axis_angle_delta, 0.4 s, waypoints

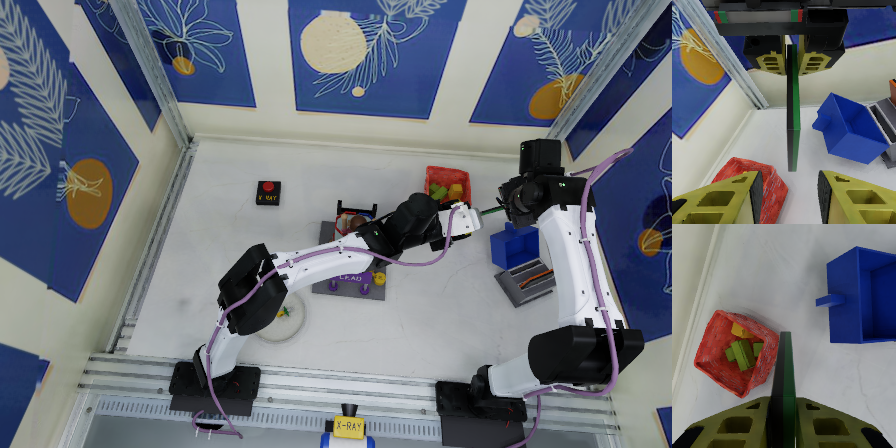R 380 -343 268, 50 -24 -83, -84 -35 -41, 10. L 336 -228 268, 48 -85 -24, -84 -36 -42, 29. Camera -119 40 946, 52 2 -85, 7 -100 2

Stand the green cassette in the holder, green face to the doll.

right position: 0.0 0.0 0.0; gripper: 0.0
left position: 1.1 -2.4 -0.7; rotation: 0.23 0.28 -0.93 0.5; gripper: 2.8
